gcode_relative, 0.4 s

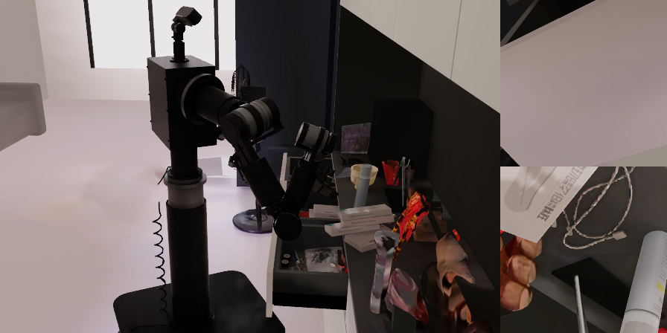R 407 -369 145, 72 -47 -52, -56 -83 -3, 114, tips -110 -42 144, -161 -173 130, -134 -193 129, -108 -212 122. L 484 415 -83, 91 29 -30, 29 -96 -4, 114, tips -112 41 144, -161 174 130, -135 196 130, -109 215 121. Base. Camera -488 -1760 821, 36 87 -34, 92 -39 0

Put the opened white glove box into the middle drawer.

T1 G91 G1 X5.9 Y-50.9 Z-4.8 A-2.9 B-2.1 C1.2 S114.0
